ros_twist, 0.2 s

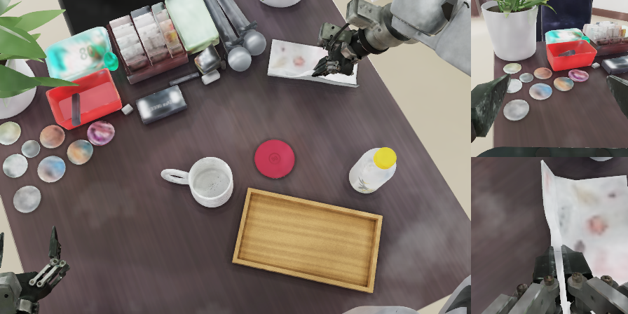R 544 -308 64, 22 40 -89, 86 -50 -1, 9. L 419 330 189, 92 -27 -28, -28 -96 2, 88. Camera 164 50 1024, 27 -12 -96, -40 -92 0

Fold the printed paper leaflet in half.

right_twist: {linear: {x: 0.116, y: -0.073, z: 0.024}, angular: {x: -0.02, y: 0.04, z: -0.06}}
right_gripper: {position: 0.000}
left_twist: {linear: {x: 0.000, y: 0.000, z: 0.000}, angular: {x: 0.00, y: 0.00, z: 0.00}}
left_gripper: {position: 0.088}
